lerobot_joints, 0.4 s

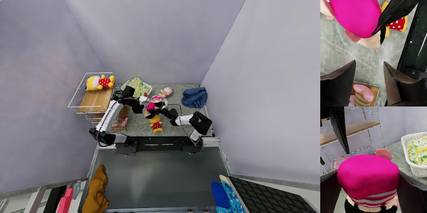R joints 51 93 34 75 -9 16, 257 68 255, 48 84 27, 88 -43 -23, 82. L joints -22 77 88 -79 31 48, 217 150 275, 12 -60 -79, -97 -23 4, 49. Camera -174 10 971, 52 -2 -86, -2 -100 1
{"right_j1.pos": 50.5, "right_j2.pos": 92.6, "right_j3.pos": 34.1, "right_j4.pos": 74.8, "right_j5.pos": -9.0, "right_j6.pos": 15.9, "right_grip.pos": 95, "left_j1.pos": -21.9, "left_j2.pos": 77.2, "left_j3.pos": 88.2, "left_j4.pos": -78.9, "left_j5.pos": 31.2, "left_j6.pos": 48.2, "left_grip.pos": 56}

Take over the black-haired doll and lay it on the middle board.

{"right_j1.pos": 50.5, "right_j2.pos": 91.8, "right_j3.pos": 35.0, "right_j4.pos": 74.9, "right_j5.pos": -9.2, "right_j6.pos": 16.0, "right_grip.pos": 48, "left_j1.pos": -21.7, "left_j2.pos": 77.0, "left_j3.pos": 87.5, "left_j4.pos": -79.3, "left_j5.pos": 33.4, "left_j6.pos": 48.5, "left_grip.pos": 57}
